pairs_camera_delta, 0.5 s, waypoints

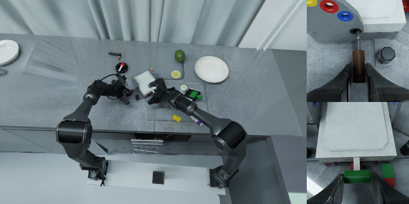R 14 -41 952, -36 -13 92, 83 -49 26, 31. L -131 -50 965, 52 4 85, 56 74 -37, 13. Camera 873, 1 -47 -88

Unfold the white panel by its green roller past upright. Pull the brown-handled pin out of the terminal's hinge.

R: position x=+10 y=+0 z=+9 rotation rx=-1.3 ry=+1.4 rz=+1.0 grip=-31 | L: position x=-2 y=+3 z=+1 rotation rx=-0.2 ry=-0.5 rz=+0.2 grip=-13
